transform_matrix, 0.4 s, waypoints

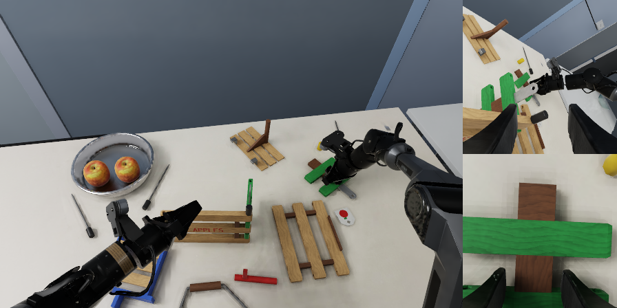R 504 -346 17, 30 19 -94, 53 -85 -1, 43. L 306 61 226, 68 -72 -14, -34 -47 81, 42. Camera 0 7 746, 65 -7 -76, -10 -99 0
right matrix: 0.797 0.527 0.295 0.504 0.492 -0.850 0.189 -0.346 0.351 -0.006 -0.936 0.017; gripper: 0.043
left matrix: 0.652 -0.336 0.680 0.306 0.506 -0.474 -0.720 0.061 0.564 0.814 -0.139 0.226; gripper: 0.042

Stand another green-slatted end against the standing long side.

right matrix: 0.800 0.518 0.302 0.507 0.483 -0.855 0.186 -0.345 0.354 -0.003 -0.935 0.013
left matrix: 0.652 -0.335 0.680 0.306 0.506 -0.476 -0.719 0.061 0.564 0.813 -0.141 0.226
